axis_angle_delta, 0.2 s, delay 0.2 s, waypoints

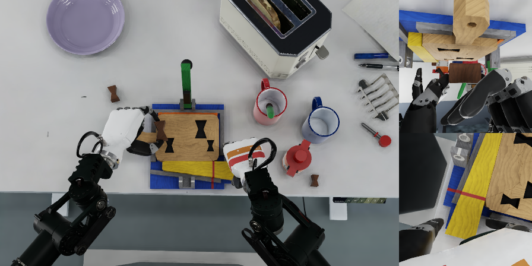R 358 -100 60, -9 35 -93, 96 28 1, 52, tips -52 98 198, -57 167 213, -54 106 159, -75 108 152, -95 111 146. L 439 64 79, 15 -85 -51, 98 18 -1, 42, tips 34 104 189, 38 179 197, 42 129 142, 58 138 132, 77 145 123. Camera 166 -37 1260, 22 1 -97, 3 -100 0

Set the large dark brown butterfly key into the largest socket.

right position: 0.0 0.0 0.0; rotation: 0.66 0.17 0.73 0.4; gripper: 5.7; thumb: 0.0 0.1 0.0; index: 0.0 -0.1 0.0
left position: -0.2 -1.5 0.1; rotation: 0.04 -0.07 -1.00 0.8; gripper: 0.0; index: 0.0 0.0 0.0; ring: 0.0 0.0 0.0
